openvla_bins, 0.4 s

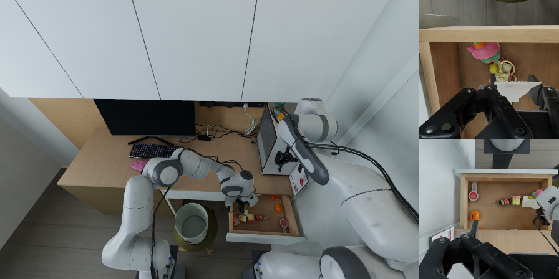R 373 149 778, 0 86 51, -100 -3 5, 87. L 197 454 1078, 1 79 62, 10 -62 78, 43. Camera 1111, -2 -66 -75

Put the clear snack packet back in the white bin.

128 128 128 128 128 128 254 111 90 84 144 129 127 9
